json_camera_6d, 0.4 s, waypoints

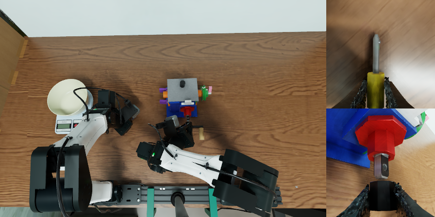R 91 69 716, 45 -57 68, 67 -29 -69, 24. L -155 61 813, 24 13 96, 72 64 -27, 13. Camera 799, -4 -34 -94
{"right": {"position": [0.091, 0.069, 0.716], "rotation": [-0.594, -0.765, -0.249, 0.666, -0.293, -0.685], "gripper": 0.024}, "left": {"position": [-0.155, 0.061, 0.813], "rotation": [0.650, -0.757, -0.059, 0.721, 0.640, -0.265], "gripper": 0.013}}

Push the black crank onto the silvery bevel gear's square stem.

{"right": {"position": [0.091, 0.066, 0.718], "rotation": [-0.594, -0.764, -0.251, 0.667, -0.293, -0.685], "gripper": 0.000}, "left": {"position": [-0.155, 0.062, 0.814], "rotation": [0.650, -0.758, -0.058, 0.720, 0.638, -0.272], "gripper": 0.026}}
